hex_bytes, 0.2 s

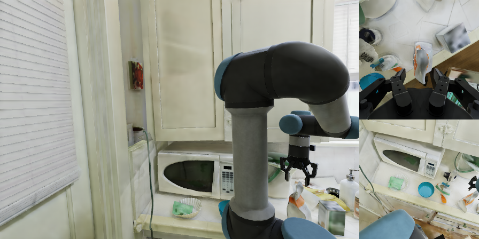R 498 352 727, -7 100 -6, 67 0 -74, 60. Camera 554, 0 9 100, 100 3 0

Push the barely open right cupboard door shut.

8007FB79480080080058B
